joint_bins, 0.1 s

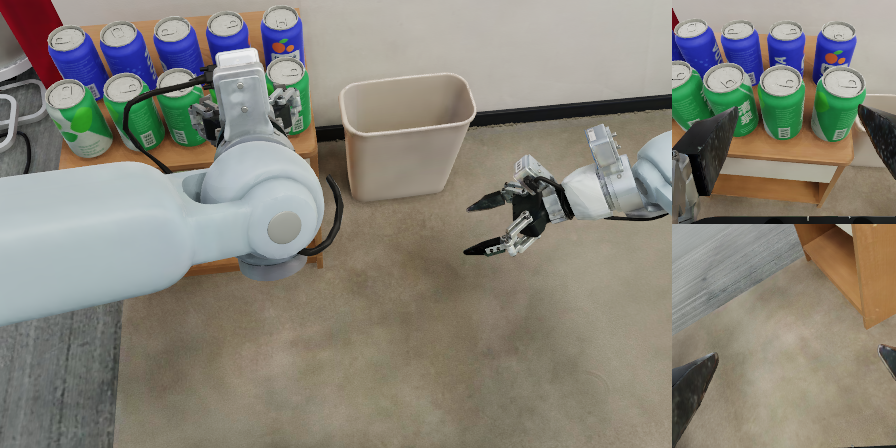R joints 8 22 -57 72 63 -13 -69, 501 -274 398, 14 82 -56, 87 -37 -33, 101. L joints 122 65 -100 -110 -143 -8 -75, 603 24 649, 87 4 -49, 5 -100 0, 76. Camera 86 1 1193, 50 -9 -86, -17 -98 0

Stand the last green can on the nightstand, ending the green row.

128 128 128 128 128 128 128 255 124 122 127 121 125 130 126 195
